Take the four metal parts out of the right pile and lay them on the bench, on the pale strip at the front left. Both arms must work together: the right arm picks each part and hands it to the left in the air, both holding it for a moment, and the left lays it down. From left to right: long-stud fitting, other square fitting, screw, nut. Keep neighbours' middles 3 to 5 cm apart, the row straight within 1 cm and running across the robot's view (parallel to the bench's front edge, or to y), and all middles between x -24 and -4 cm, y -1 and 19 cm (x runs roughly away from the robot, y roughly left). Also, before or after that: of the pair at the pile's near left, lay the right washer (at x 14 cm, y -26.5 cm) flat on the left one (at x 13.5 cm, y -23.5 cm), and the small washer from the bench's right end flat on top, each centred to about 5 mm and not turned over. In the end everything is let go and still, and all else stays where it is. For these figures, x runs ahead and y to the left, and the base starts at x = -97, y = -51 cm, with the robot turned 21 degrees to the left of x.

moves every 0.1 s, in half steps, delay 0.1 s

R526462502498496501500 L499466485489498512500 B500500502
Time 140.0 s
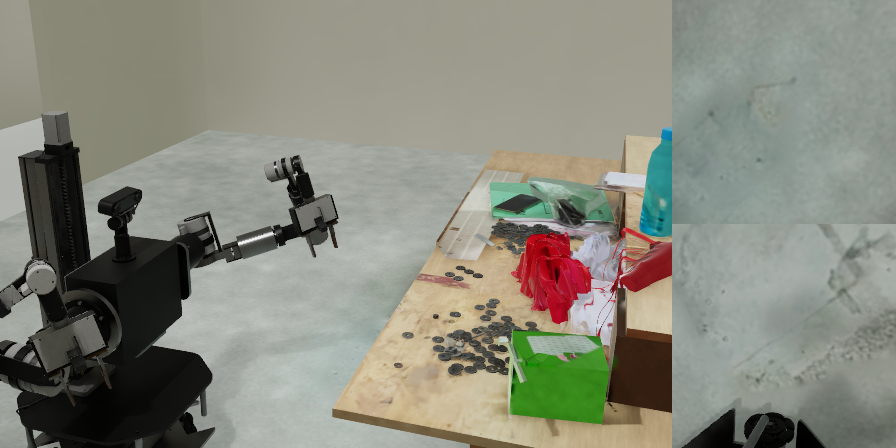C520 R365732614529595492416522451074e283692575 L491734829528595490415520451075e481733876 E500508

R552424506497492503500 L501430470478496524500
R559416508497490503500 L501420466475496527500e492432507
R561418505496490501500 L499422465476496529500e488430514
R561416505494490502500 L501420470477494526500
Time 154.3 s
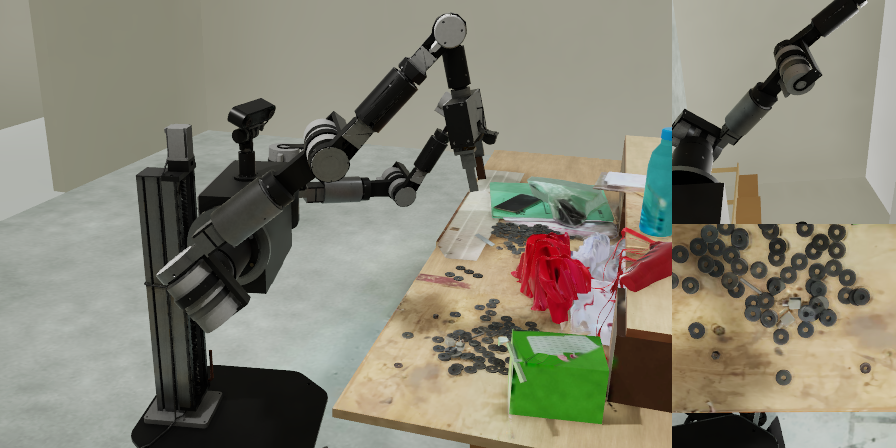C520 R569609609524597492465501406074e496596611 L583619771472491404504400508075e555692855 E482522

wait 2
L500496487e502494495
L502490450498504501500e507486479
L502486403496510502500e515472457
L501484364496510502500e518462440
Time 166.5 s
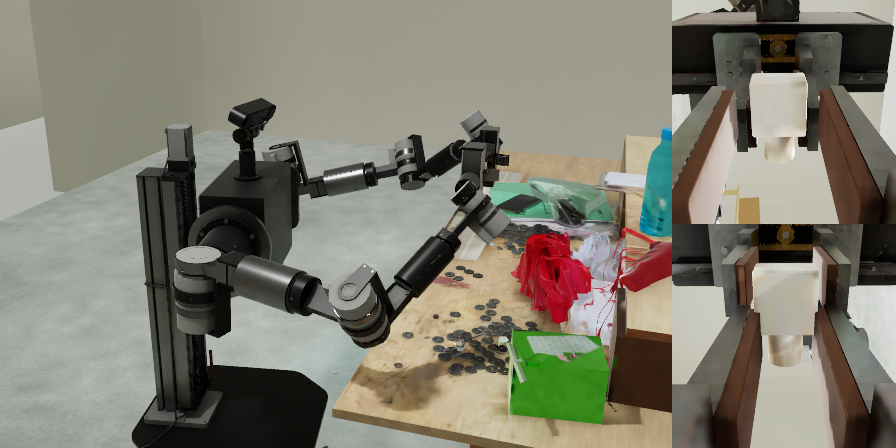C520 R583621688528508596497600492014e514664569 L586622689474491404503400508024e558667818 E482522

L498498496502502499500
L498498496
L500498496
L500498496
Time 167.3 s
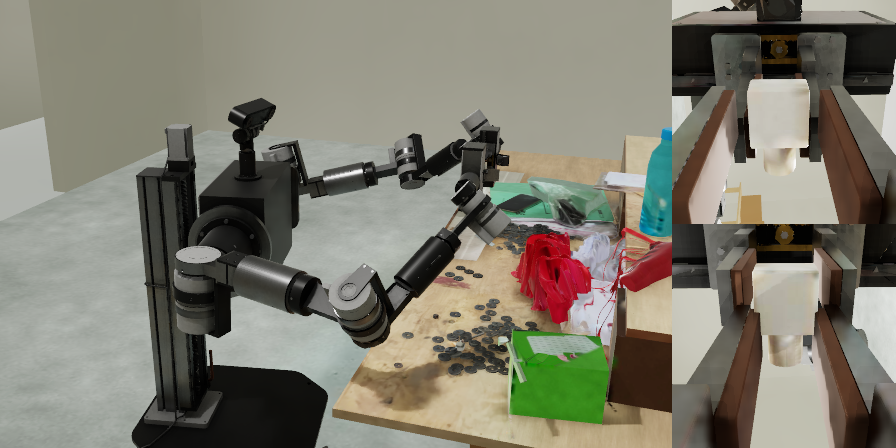C520 R583621688528508596497600492014e514664569 L586622688473492404503400508024e558666816 E482522

hold
hold
L500498500500500500487
L500498500500500500487
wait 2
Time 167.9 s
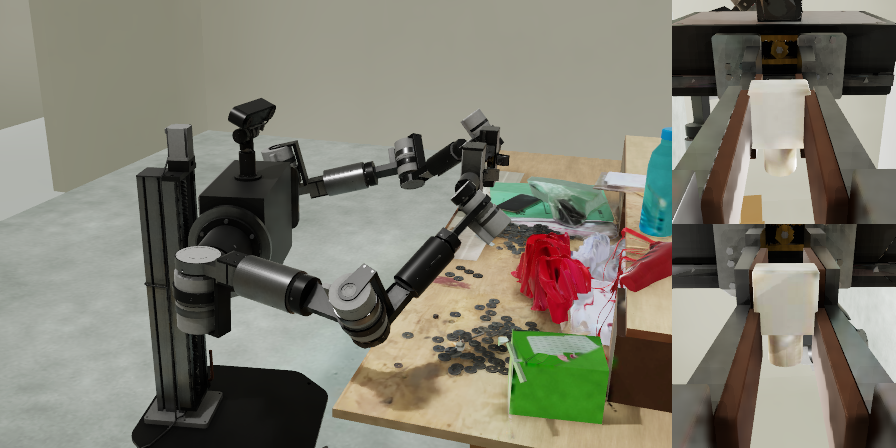C520 R583621688528508596497600493014e514664569 L586622688473492404503400507015e558666816 E482522

hold
L500500500500500500507
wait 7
R500498500500500500528
R500498500500500500528
R500500500500500500508
hold
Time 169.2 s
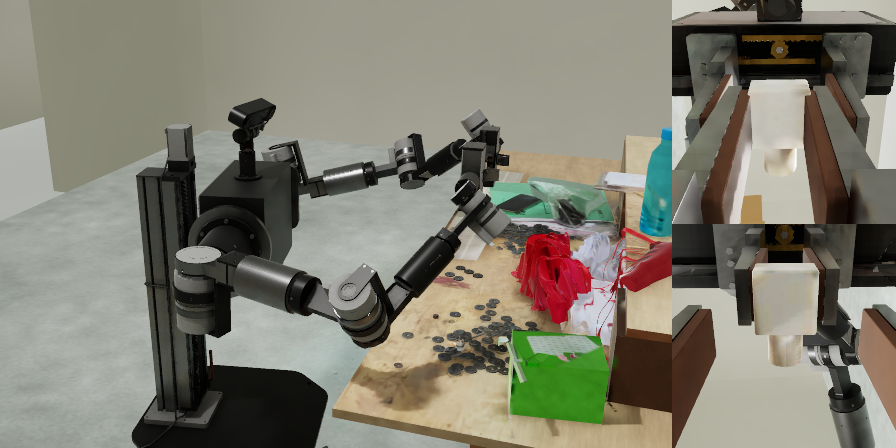C520 R583621688528508596497600493042e514664569 L586622688473492404503400507015e558666816 E482522

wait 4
R492474475
R485450447
R492466466
R499490494
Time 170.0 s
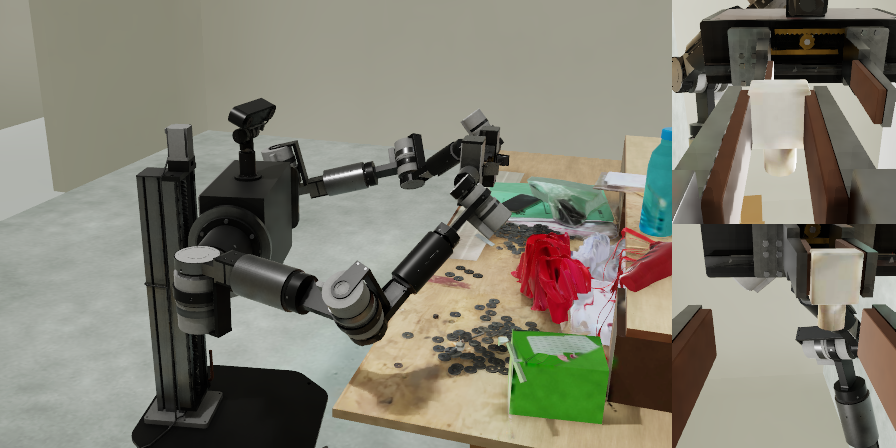C520 R581615682528508596497600492042e512661566 L586622687473492404503400507015e558666816 E482522

hold
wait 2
L496506500502500499500e500500500
L487526500510504493500e500500500
L477552502521508488500e499496498
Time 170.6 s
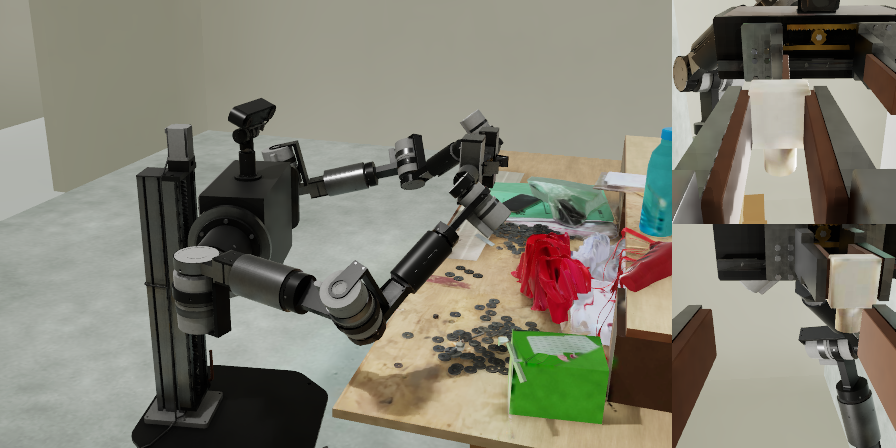C520 R581615681529508595497600493042e511661566 L585624687472495404502400505015e558666816 E482522

L469574509527510482500e501498502
L467596518536510478500e501500502
L472614529543510475500e501500502
L480624545549510474500e501498502
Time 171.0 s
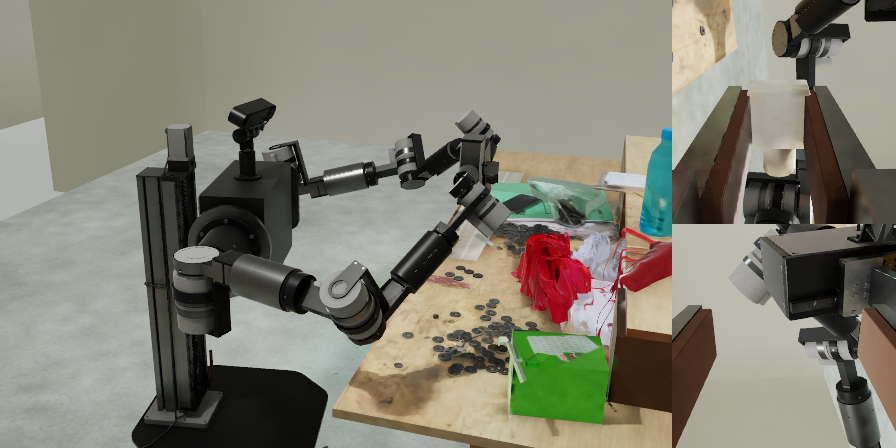C520 R581615681529508595497600493042e511661566 L578643691466523409486403481015e558666816 E482522

L491630564554508474500e501498502
L504624582558506472500e501500502
L518616600560502473500e500498500
L525598610559498476500e500498500
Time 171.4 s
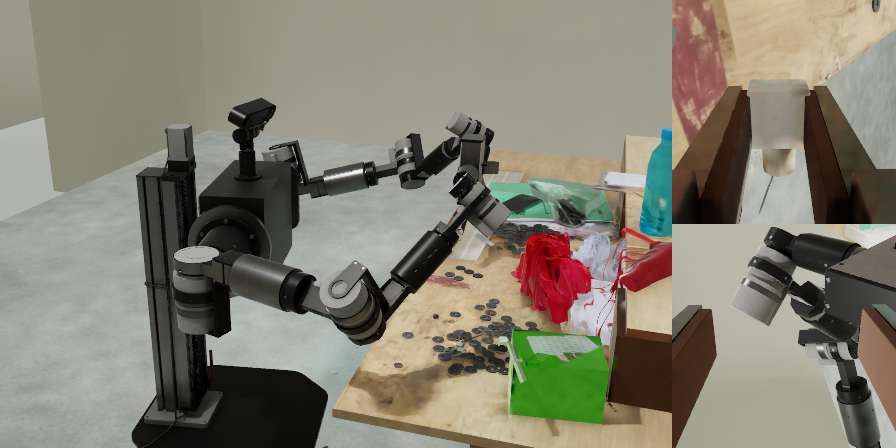C520 R581615681529508595497600493042e511661566 L578672708471567432465426443015e558666816 E482522

L532580620560494477500e500498500
L536560625557490479500e500498500
L534538621552488479500e501500502
L528522613547488482500e500498500
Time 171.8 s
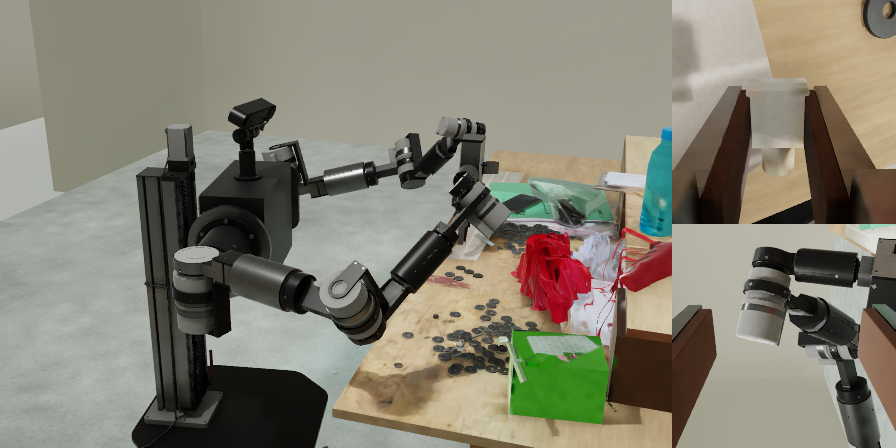C520 R581615681529508595497600493042e511661566 L585689736488594469459467415015e558666816 E482522

L521508599538488486500e500498500
L517498581532488489500e500498500
L510496557523490493500e499496498
L504496531512494497500e500500500
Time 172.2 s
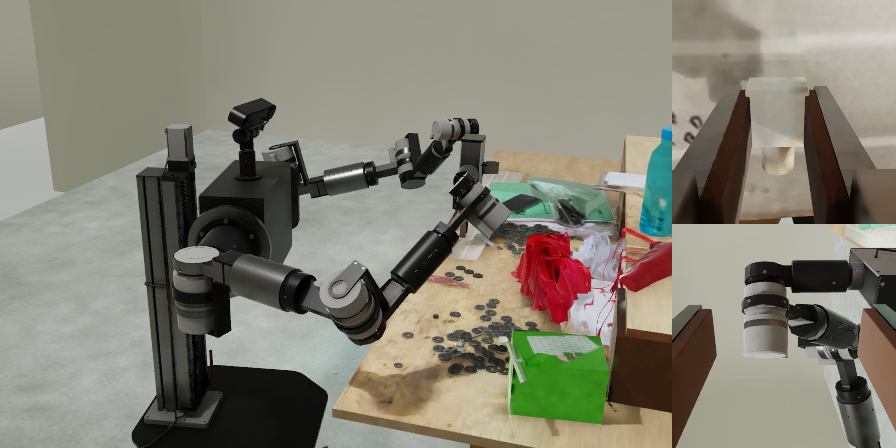C520 R581615681529508595497600493042e511661566 L589691755498600495464494407015e558666816 E482522

L503498510e500500500
hold
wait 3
R500504500496498497500e501496502
R498516501490498494500e500492500
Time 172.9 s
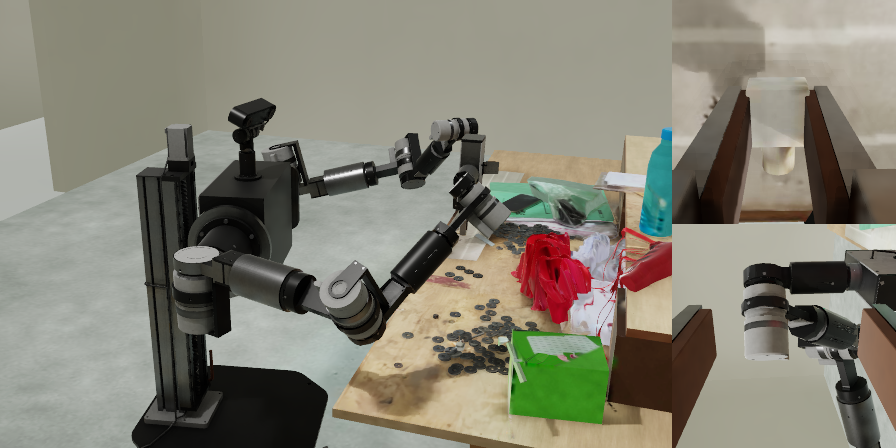C520 R581615681528509596497600492042e511660566 L590690759500600500467500406015e558666816 E482522

R499530503484498490500e497490499
R499548503477496485500e496486497
R498562501470494479500e496482495
R496574495465490475500e494480496
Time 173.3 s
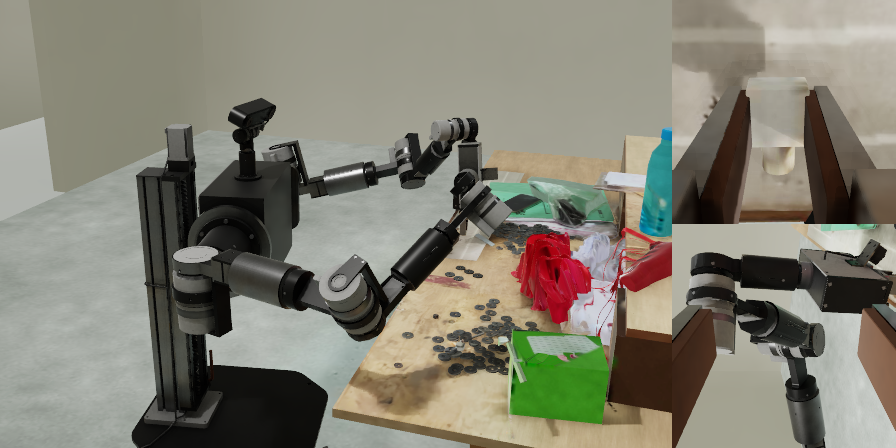C520 R581622682527518595505598480042e511658566 L590690759500600500467500406015e558666816 E482522

R494582487460488473500e493476495
R496590478456486473500e491472495
R496596469453482472500e491470495
R494600456450478471500e488468495
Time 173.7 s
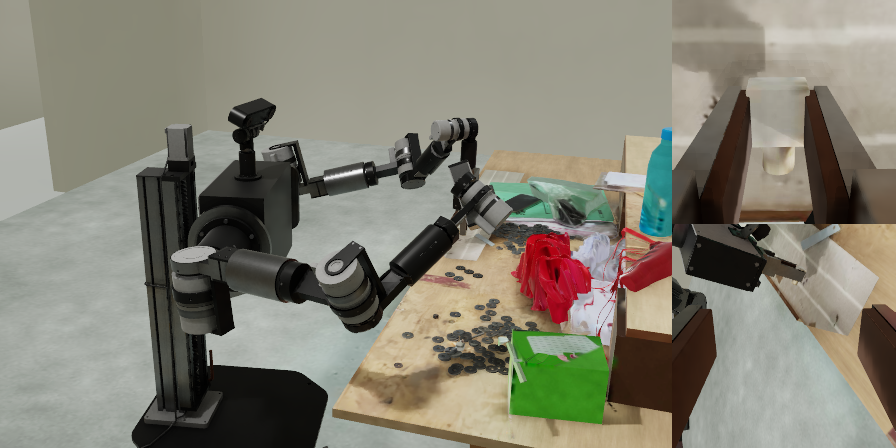C520 R579644678524545586532580449042e509653565 L590690759500600500467500406015e558666816 E482522

R493598441448476474500e488468495
R493594430447474477500e488466495
R490588420447470479500e486466494
R487582409449468482500e486468494
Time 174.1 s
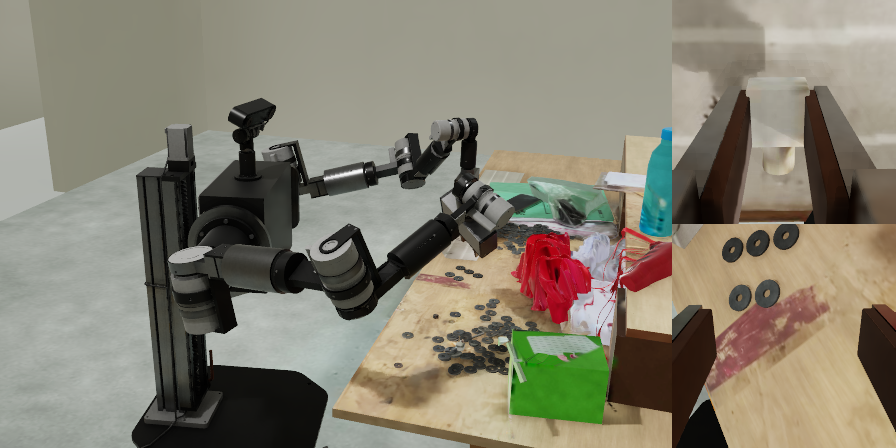C520 R577667664520573566557546432042e507646564 L590690759500600500467500406015e558666816 E482522

R486572402451466486500e484468494
R483562397452468492500e484466494
R480550394455468495500e484468494
R479540397459468498500e484472494
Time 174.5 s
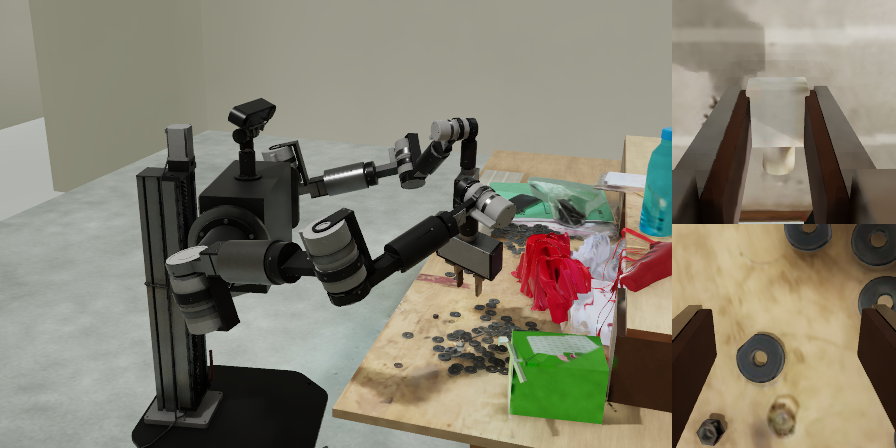C520 R574682644514590542576518437042e504639563 L590690759500600500467500406015e558666816 E482522

R479530401463472502500e485472496
R478520409467476505500e485474496
R478512417471478505500e488478497
R479508430478482506500e488482495
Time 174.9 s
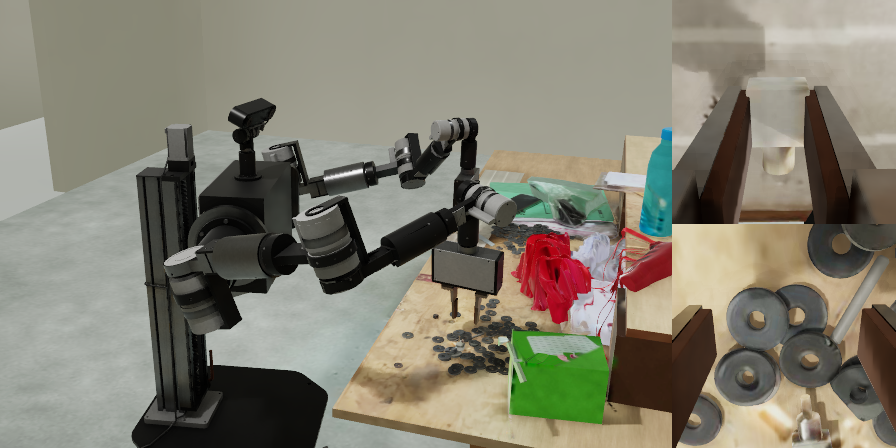C520 R568689619505599513589501455042e500633562 L590690759500600500467500406015e558666816 E482522

R484504443483486506500e490486498
R487500460487490504500e495490498
R492498479493494504500e497494499
R497500495e498496501
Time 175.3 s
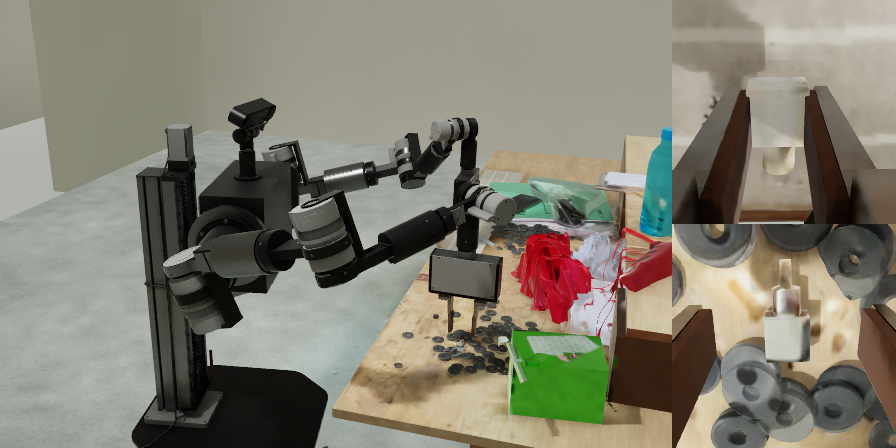C520 R565690608500600502593500464042e498631561 L590690759500600500467500406015e558666816 E482522

R500500500
hold
hold
hold
R502504499502502499481 L500504500
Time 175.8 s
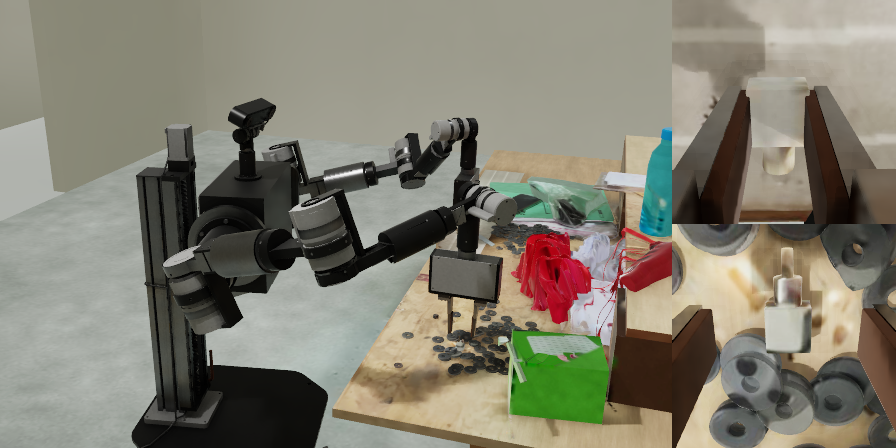C520 R565690608500600501594501465042e498630561 L590690759500600500467500406015e558666816 E482522

R502508499500502500481 L500508500
R499508498500502500495 L500508500
R500508500 L500508500
R500508500 L500508500
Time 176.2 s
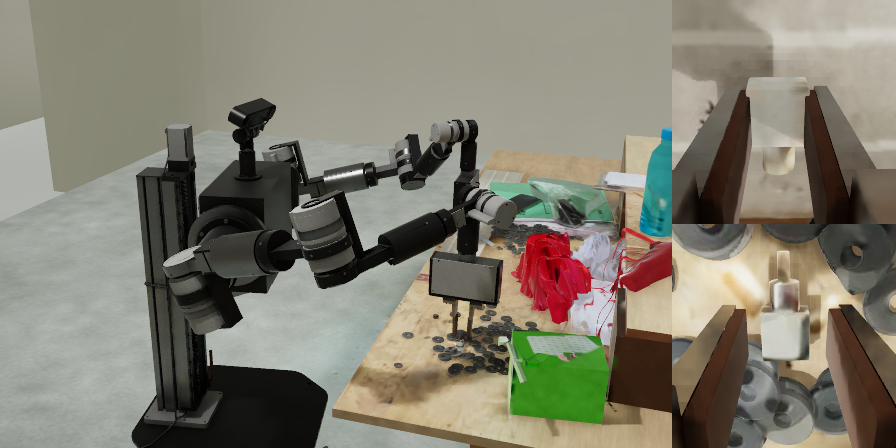C520 R565692608500600502593500464023e498631561 L590692759500600500467500406015e558667816 E482522

R500506500500502500500 L500506500
R499506498 L500506500
R499506498 L500506500
R500504500 L501504502
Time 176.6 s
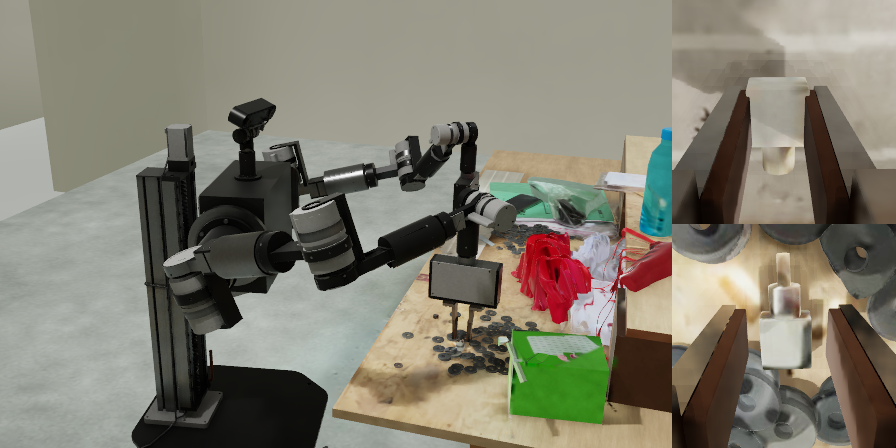C520 R565693608500600502593500463023e498632560 L590693759500600500467500406015e558668817 E482522

R500504500500502500500 L501504502
R500504500 L500506500
R500504500 L500504500
R499504498 L500504500
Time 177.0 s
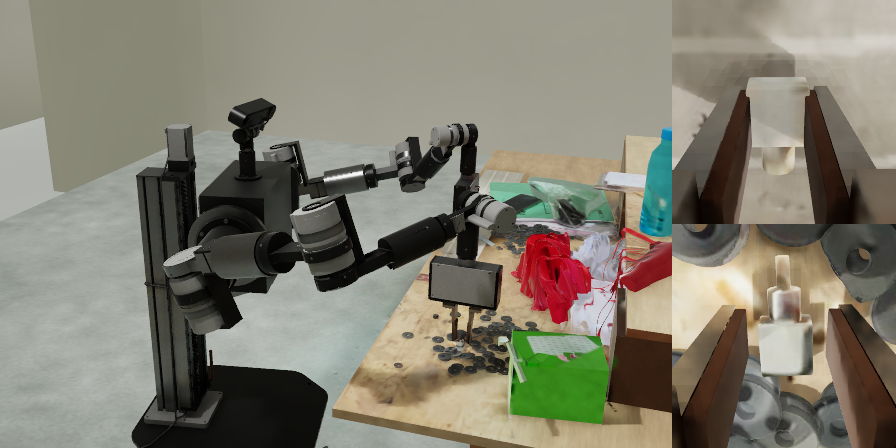C520 R565694608500600502593500462023e498632560 L590694759500600500467500406015e558669817 E482522

R499504498500502500500 L500504500
R500504500 L500504500
R500504500 L500504500
R500504500 L500504500
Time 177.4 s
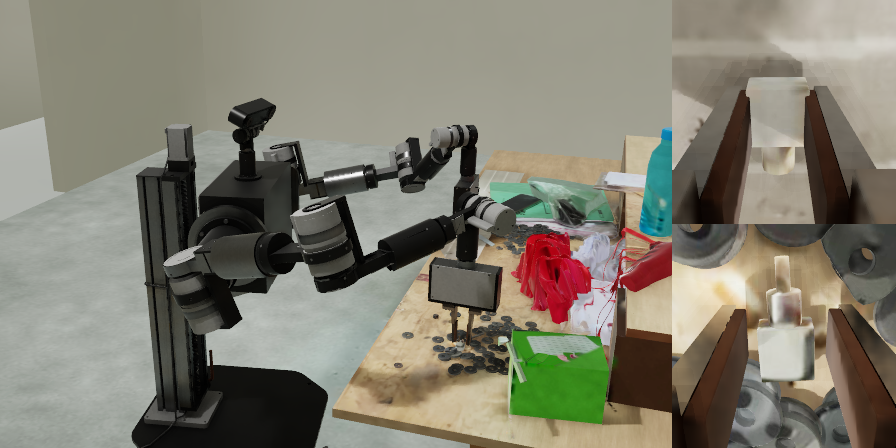C520 R565695608500600502592500462023e498632560 L590695759500600500467500406015e558669817 E482522

R500504500498502501500 L500504500
R500504500 L498504501
hold
hold
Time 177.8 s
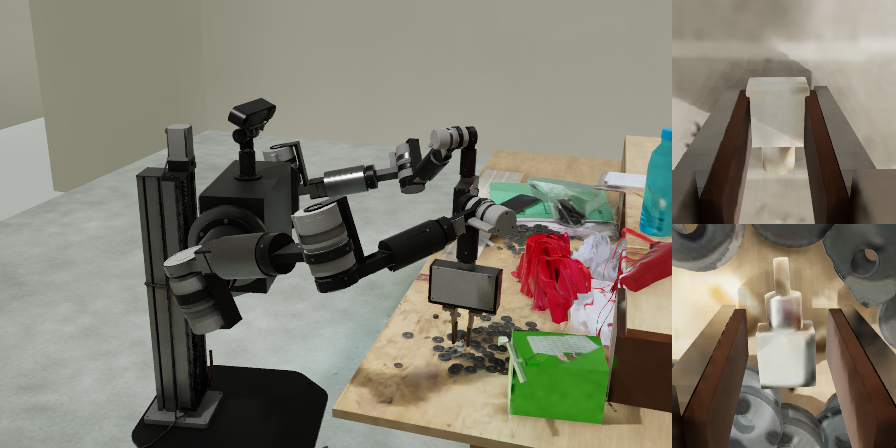C520 R565696608500600501592500461023e499633560 L589696759500600500467500406015e558670817 E482522

hold
hold
R500500500500500500488 L500500500500500500514
R500498500500500500488 L500500500500500500508
hold
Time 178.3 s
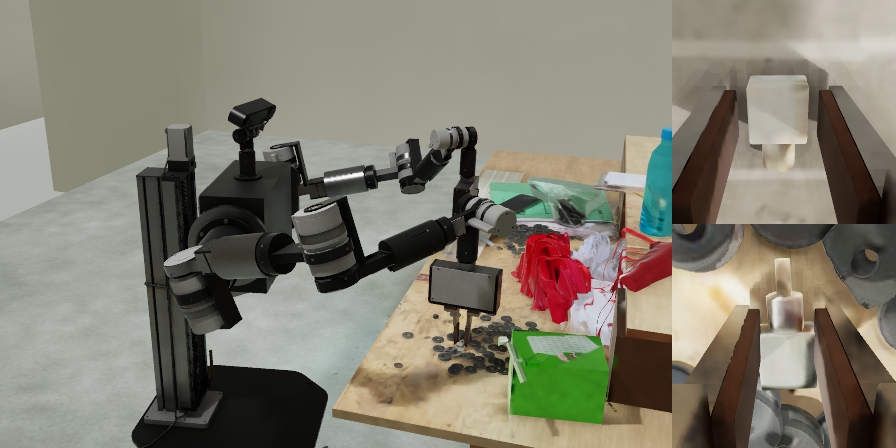C520 R565696608500600501592500461015e499633560 L589696759500600500467500406024e558670817 E482522

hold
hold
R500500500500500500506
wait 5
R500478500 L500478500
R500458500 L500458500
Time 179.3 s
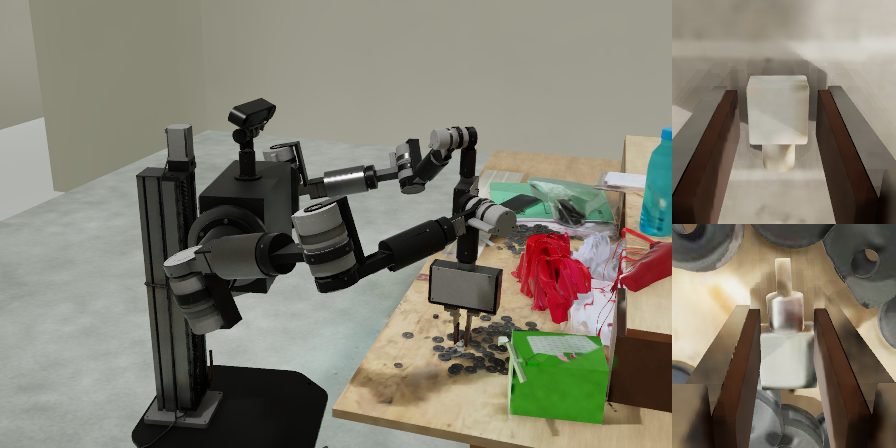C520 R565695607500600501592500461015e499632560 L589695759500600500467500406023e558670817 E482522

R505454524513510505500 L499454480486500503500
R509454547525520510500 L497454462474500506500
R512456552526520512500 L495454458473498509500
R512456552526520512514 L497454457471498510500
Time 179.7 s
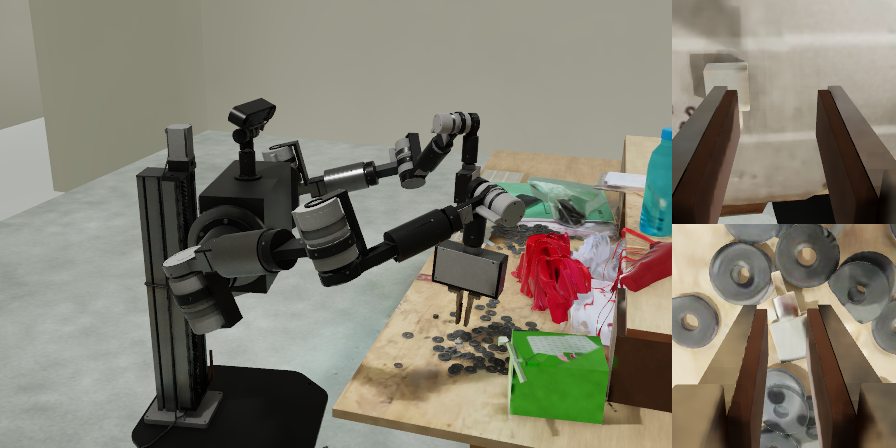C520 R566686614495599513587511452011e501631564 L589686753497599487467487406023e558665816 E482522

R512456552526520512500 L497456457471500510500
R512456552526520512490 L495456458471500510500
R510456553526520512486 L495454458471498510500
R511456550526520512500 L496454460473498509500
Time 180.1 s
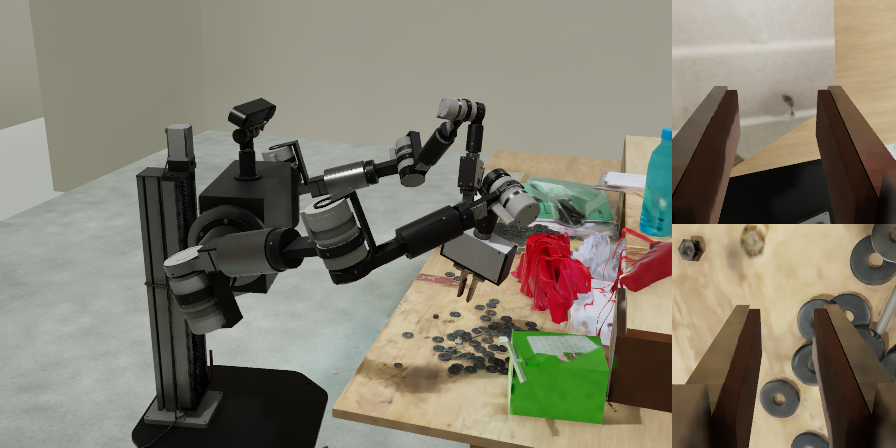C520 R568676626490593534577529443013e505632569 L588676743490593465470463412023e558663816 E482522

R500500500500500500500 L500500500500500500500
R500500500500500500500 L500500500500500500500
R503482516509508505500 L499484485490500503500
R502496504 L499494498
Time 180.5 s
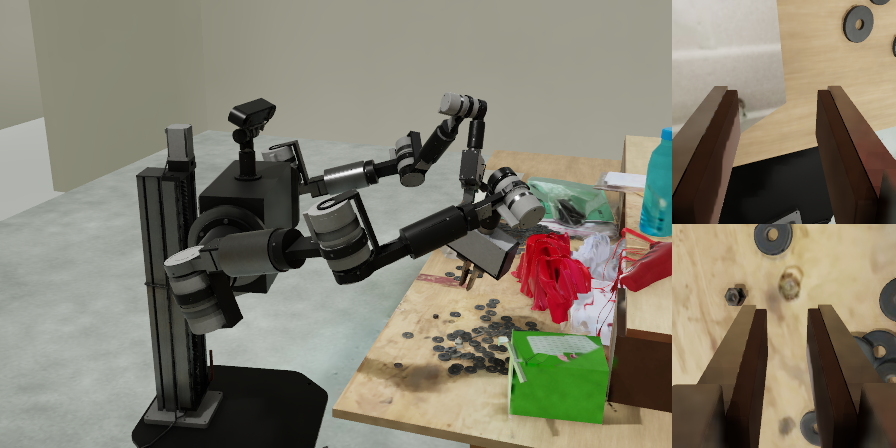C520 R569672630489590541572536441011e506633570 L588673740488590458472456415023e558663816 E482522

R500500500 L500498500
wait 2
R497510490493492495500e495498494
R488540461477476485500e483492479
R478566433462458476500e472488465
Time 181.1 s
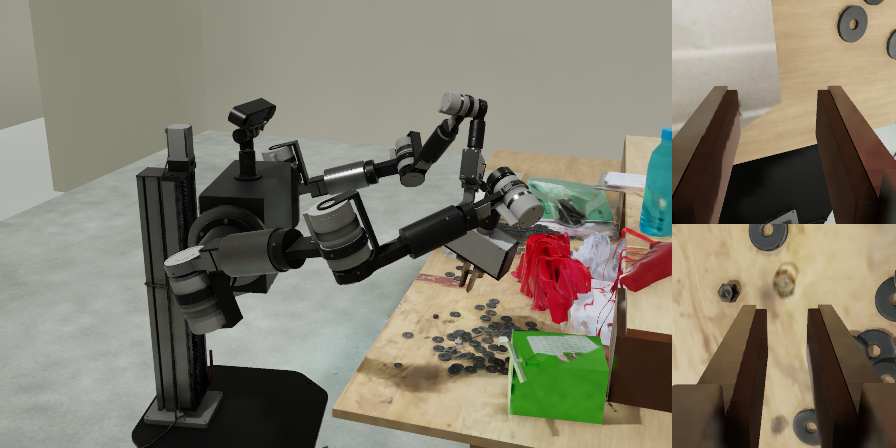C520 R569675628490593536577530443011e505632569 L588673740487590457472456415023e558663816 E482522

R472574416452448474500e465486459
R474562419456452479500e466488463
R483536446472468489500e477492476
R495512480490488498500e492496493
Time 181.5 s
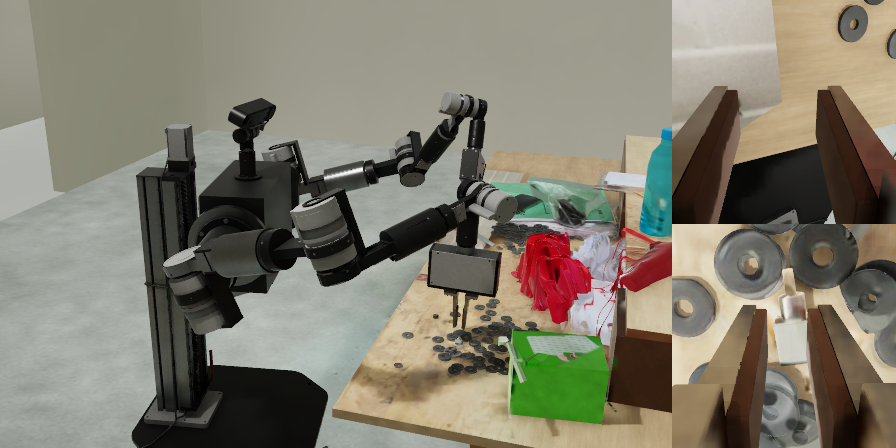C520 R564689611499600503595502469011e499630562 L588673740487590457472456415023e558663816 E482522

hold
hold
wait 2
L499498494497500499500e500500500
L496494478491504500500e501502502
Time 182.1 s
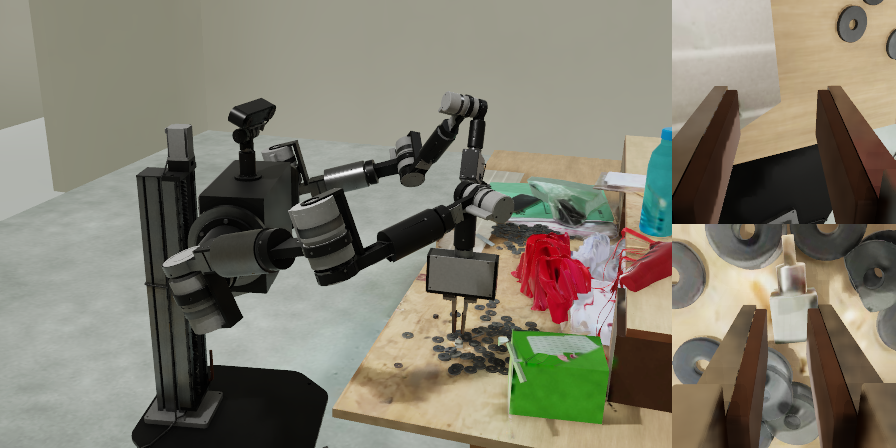C520 R563690610500600501596501472011e498630561 L588672739488589457471455415023e558663816 E482522

L491490458482506504500e502502504
L486482440474508506500e501504506
L482474426468508507500e501506506
L478462417463508507500e502508508
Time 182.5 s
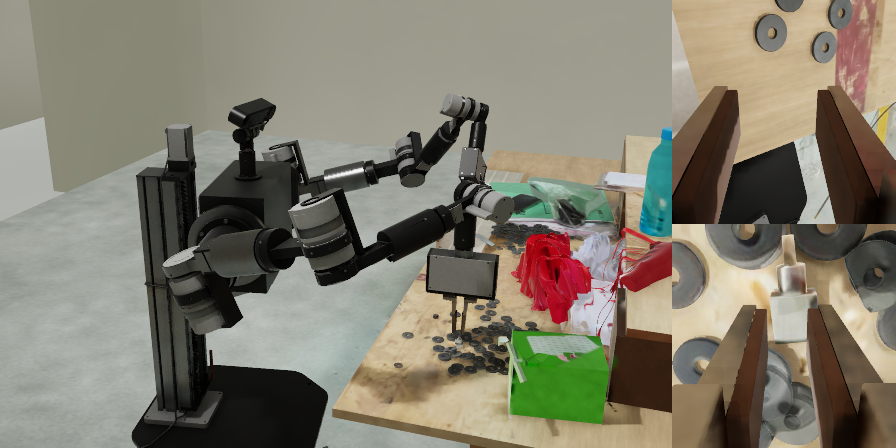C520 R563690610500600501596501472011e498630561 L585669728482580443469441426023e558664817 E482522

L475450417458508509500e502506508
L476440418455506513500e503510510
L477430425454504516500e503508510
L480420432453502518500e503508510
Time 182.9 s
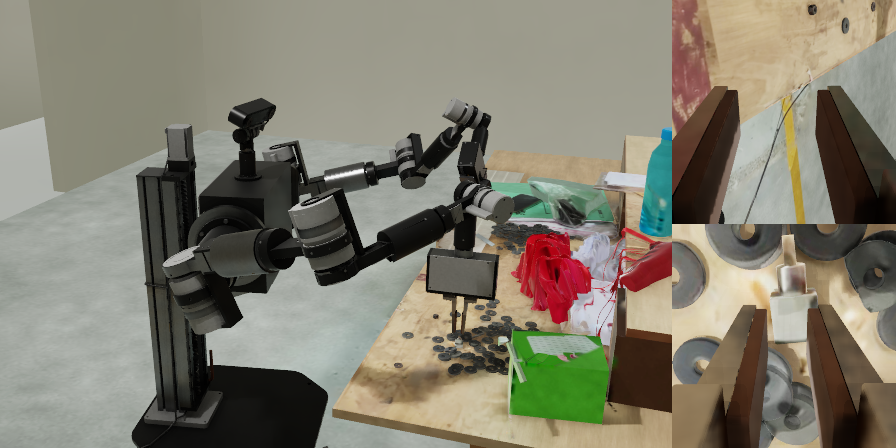C520 R563690610500600501596501472011e498630561 L580656708473554420472417452023e559666819 E482522

L490416443454500520500e503508510
L498416454457498521500e503506510
L506418466462496523500e503506510
L513426476466494521500e502508508
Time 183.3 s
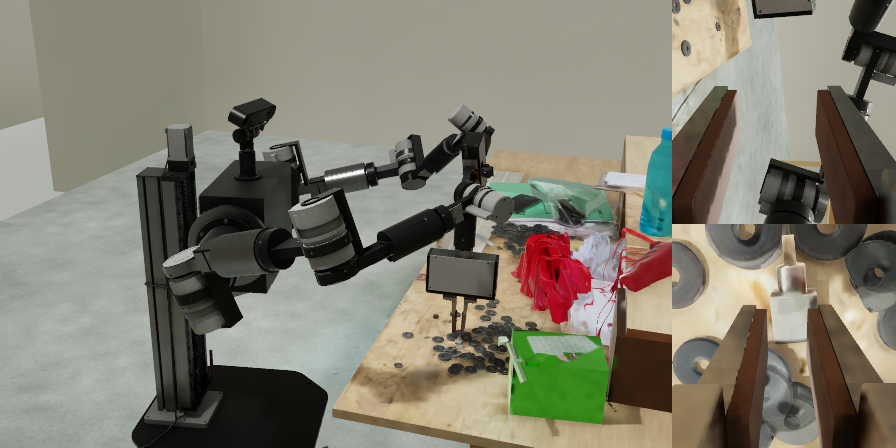C520 R563690610500600501596501472011e498630561 L578637696468518407487402485023e559668821 E482522

L517438485471492519500e502508508
L518450491477494518500e502506508
L516464497484496512500e500504504
L511482499492496506500e501502502
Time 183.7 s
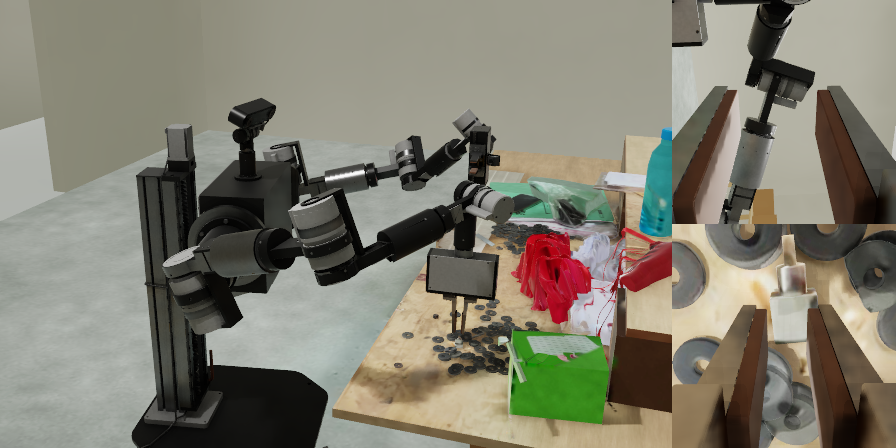C520 R563690610500600501596501472011e498630561 L581623693472494404501400506023e559669823 E482522

L504494498e501502502
hold
hold
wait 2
R500504500500500500512
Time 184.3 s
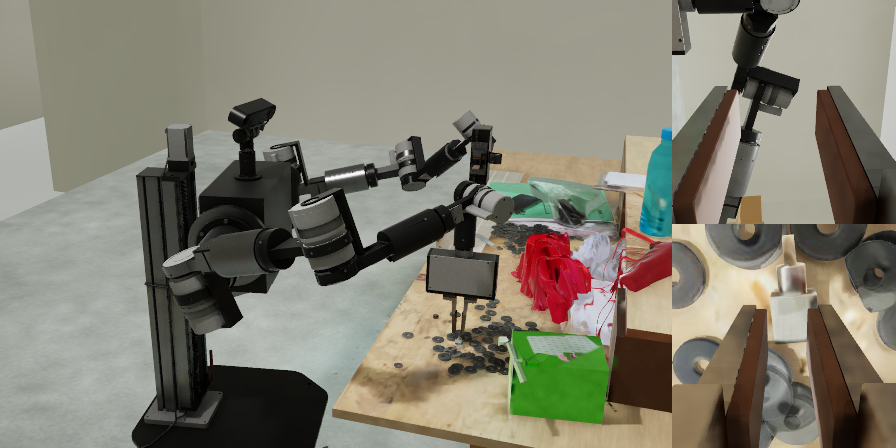C520 R563690610500600501596501472011e498630561 L582622692473491404503400508023e559670823 E482522

R500510500500498500512
R500510500
R500508500
R502508499500498500500
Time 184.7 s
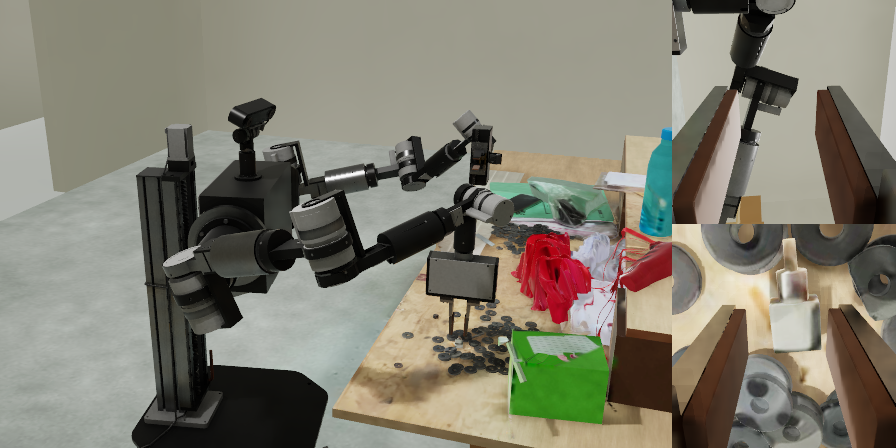C520 R563692610500600501596501473023e499631561 L582622692473491404503400508023e559670823 E482522

R502508499
R500506500
R500504500
R500504500
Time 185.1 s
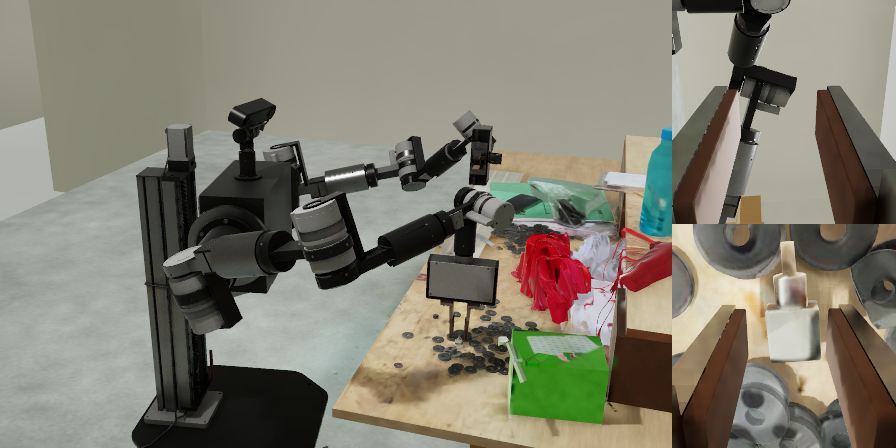C520 R564694610500600501597501474023e499631561 L582622692473491404503400508023e559670823 E482522

R500504500500498500500
R500504500
R500504500
R502504499
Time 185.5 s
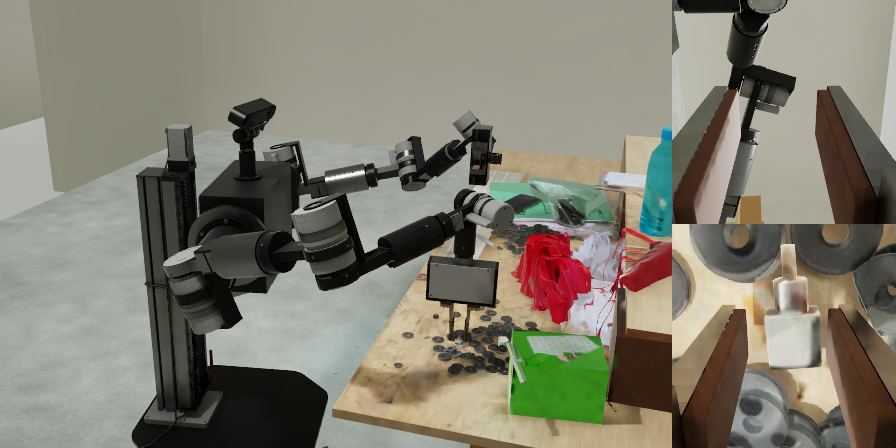C520 R564695610500600501597501475023e499632561 L582622692473491404503400508023e559670823 E482522

R502504499
R500504500
R500504500500498500500
R500504500
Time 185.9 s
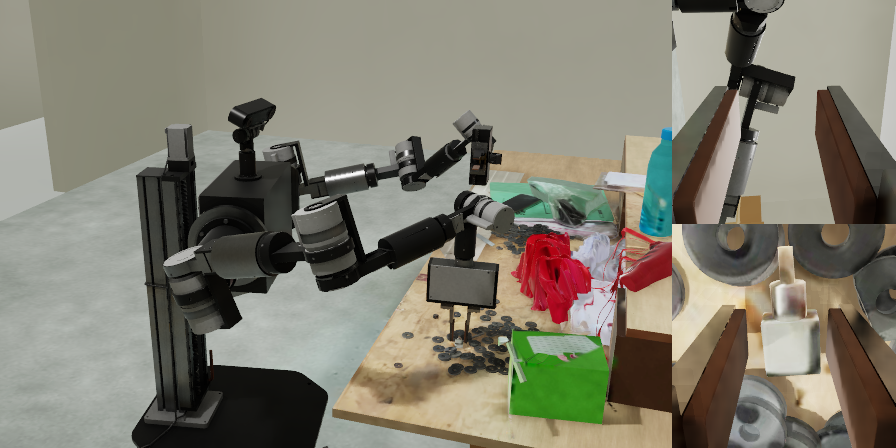C520 R564696610500600501597501475023e499632561 L582622692473491404503400508023e559670823 E482522

R500504500
R500504500
R500502500
hold
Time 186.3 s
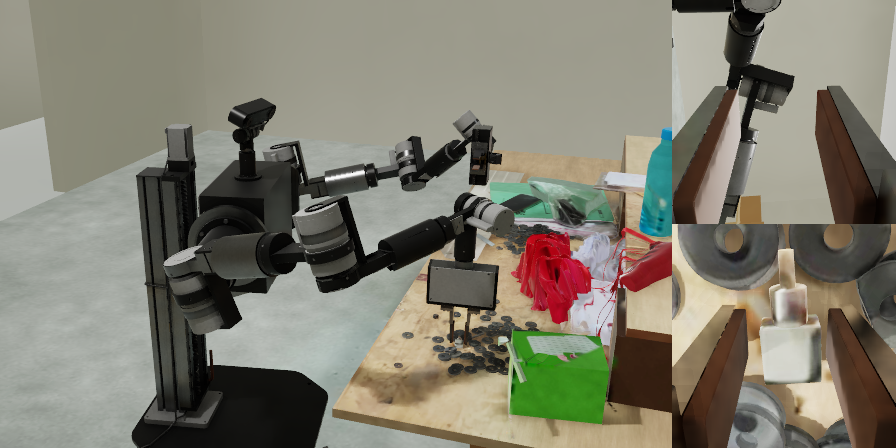C520 R564696610500600501597501476023e499633560 L582622692473491404503400508023e559670823 E482522

hold
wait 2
R500500500500500500488
R500500500500500500488
hold
